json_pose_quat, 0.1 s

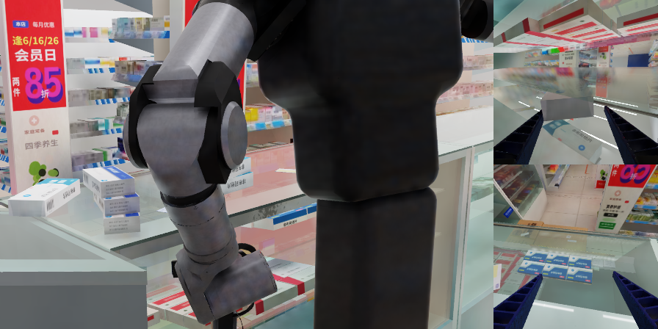R 345 -411 210, 77 32 -55, 39 -92 1, 103. L 158 185 -109, 88 -38 -27, 39 92 -3, 89. Camera -759 676 297, 83 -51 -21, -53 -85 0
{"right": {"position": [0.345, -0.411, 0.210], "rotation": [0.089, -0.863, -0.178, -0.465], "gripper": 0.103}, "left": {"position": [0.158, 0.185, -0.109], "rotation": [0.589, 0.149, 0.783, -0.130], "gripper": 0.089}}

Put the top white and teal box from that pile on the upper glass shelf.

{"left": {"position": [0.175, 0.205, -0.110], "rotation": [0.603, 0.107, 0.786, -0.082], "gripper": 0.090}}
